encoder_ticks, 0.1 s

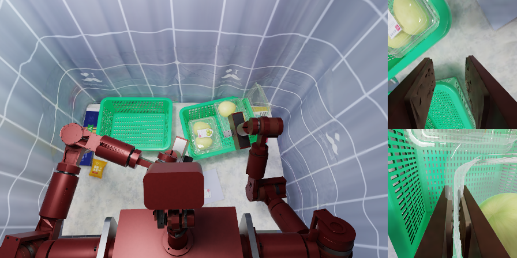R joints 158 -101 -88 -93 -9 123 -103, 443 -221 140, 26 7 -96, 94 21 27, 3. L joints -26 102 5 -100 -75 83 -2, 332 2 188, 27 -12 -96, -89 35 -29, 22. Camera 70 -26 1187, 35 -2 -94, -2 -100 2
3848,894,1047,987,1951,3445,879,3,1748,3211,2110,915,1194,2992,2026,22

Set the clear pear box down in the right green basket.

3831,906,1033,995,1969,3424,893,0,1748,3211,2110,915,1194,2992,2026,22
